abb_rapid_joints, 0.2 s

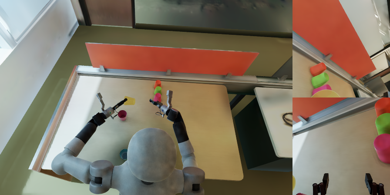R joints 33 13 -22 -82 71 43 -25, 621 -33 178, 72 49 -49, 18 -81 -56, 69. L joints -36 59 49 -90 -118 13 -13, 573 195 253, 77 -63 -10, -27 -46 84, 2. Camera -100 22 1344, 54 1 -84, 6 -100 3
T_ROB_R: MoveAbsJ [32.6,12.6,-21.7,-82.5,71.2,43.0,-25.4], vmax, fine, tool0;
T_ROB_R: g_MoveTo 68.6;
T_ROB_L: MoveAbsJ [-35.6,58.5,48.7,-90.2,-118.5,12.5,-12.9], vmax, fine, tool0;
T_ROB_L: g_MoveTo 2.3;

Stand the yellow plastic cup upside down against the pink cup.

T_ROB_R: MoveAbsJ [27.1,11.1,-16.8,-88.4,78.0,43.6,-26.6], vmax, fine, tool0;
T_ROB_R: g_MoveTo 69.4;
T_ROB_L: MoveAbsJ [-32.1,52.4,47.1,-91.2,-120.6,7.3,-11.8], vmax, fine, tool0;
T_ROB_L: g_MoveTo 0.0;
